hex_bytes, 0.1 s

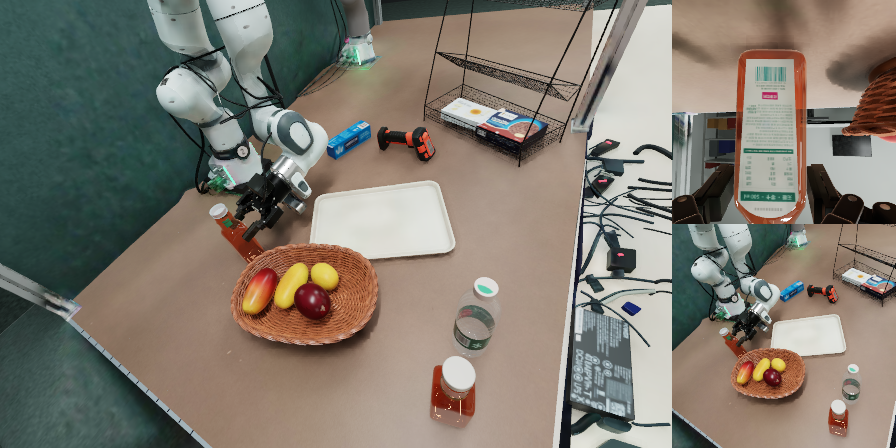R -377 526 504, -66 26 -71, 73 0 -68, 59. Camera 635, -16 73 67, 98 21 0

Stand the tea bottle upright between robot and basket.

80080080080B7FD80BBBC
